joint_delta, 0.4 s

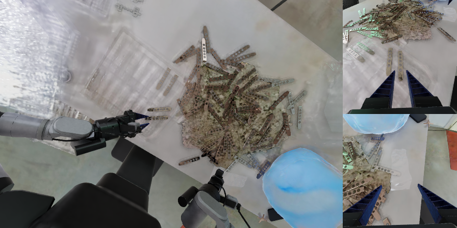R joints -58 -77 94 -144 -37 100 78, 189 -384 80, 16 -60 -79, -97 -26 0, 103. L joints -22 71 -69 -133 -5 28 41, 257 81 54, 45 -62 -64, -82 -58 -1, 34. Camera 449 70 756, -15 -10 -98, 54 -84 0

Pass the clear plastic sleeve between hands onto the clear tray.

R475488551504515482516501 L500499501498500502500501
